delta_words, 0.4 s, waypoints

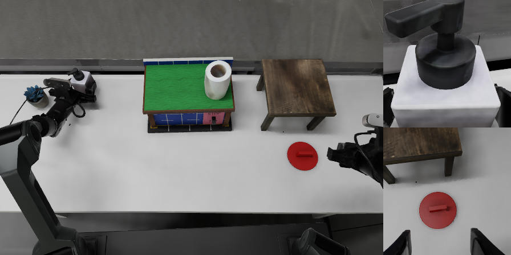R 358 567 206, 9 80 59, 99 0 -15, 44. L -392 811 547, 17 34 93, 98 0 -18, 80. Camera 849, 0 91 42, 100 0 0

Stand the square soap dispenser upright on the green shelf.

R right 0 tipaway 0 open 1 L right 4 up 1 away 5 tipaway 0 close 40
